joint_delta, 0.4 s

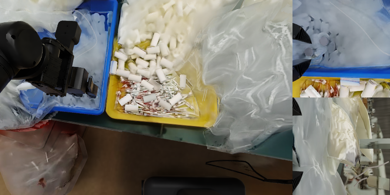R joints 9 -12 -57 -140 -3 55 77, 364 -437 246, 89 37 -27, 38 -92 -1, 94. L joints 46 110 30 -96 126 65 16, 350 409 58, -2 -14 -99, -10 -99 14, 30. Camera 175 241 780, 22 0 -97, 2 -100 1

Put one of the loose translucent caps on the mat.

L517503500495495482497498
